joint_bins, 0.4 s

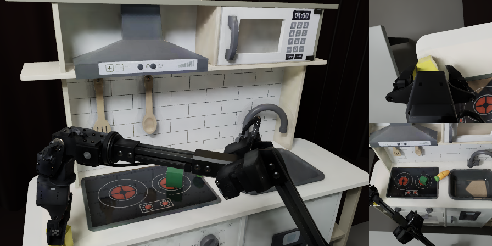R joints 52 33 -34 3 82 -26, 270 359 44, 6 16 -99, 98 -22 2, 50. Camera -191 349 401, 84 -39 -37, -41 -91 3

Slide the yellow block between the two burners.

128 128 137 128 119 127 254
